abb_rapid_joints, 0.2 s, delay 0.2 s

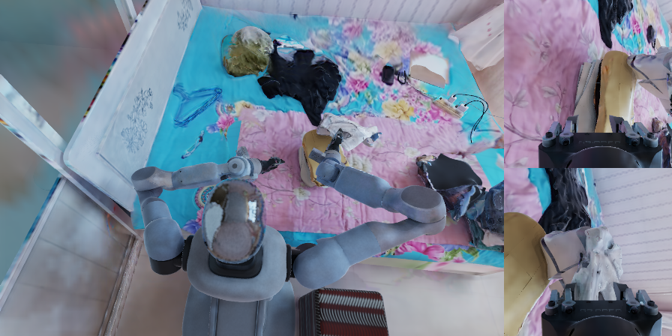R joints 67 30 -120 114 59 -41 42, 634 -381 287, 91 -27 -31, 25 -24 94, 54. L joints -5 -59 43 -115 -142 -16 -56, 488 -129 216, 51 -59 -63, 17 -65 74, 46. Camera -176 -44 1273, 51 3 -86, 9 -100 2
T_ROB_R: MoveAbsJ [67.0,30.5,-119.6,113.8,59.2,-41.1,41.5], vmax, fine, tool0;
T_ROB_R: g_MoveTo 53.6;
T_ROB_L: MoveAbsJ [-4.7,-59.4,42.9,-114.9,-142.4,-15.5,-56.4], vmax, fine, tool0;
T_ROB_L: g_MoveTo 45.7;

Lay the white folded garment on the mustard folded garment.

T_ROB_R: MoveAbsJ [60.1,32.8,-119.1,119.0,65.3,-41.3,55.0], vmax, fine, tool0;
T_ROB_R: g_MoveTo 13.6;
T_ROB_L: g_MoveTo 46.9;
